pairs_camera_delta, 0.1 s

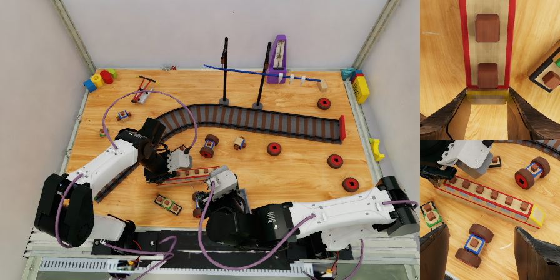R -1 127 753, -47 -58 67, 87 -43 23, 56. L -167 126 970, 35 45 82, 11 85 -52, 31. Camera 953, -2 -51 -86

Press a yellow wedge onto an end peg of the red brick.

R: position x=+0 y=+0 z=+0 grip=+1 | L: position x=-10 y=+24 z=+3 rotation rx=-4.9 ry=-2.2 rz=+1.4 grip=-12
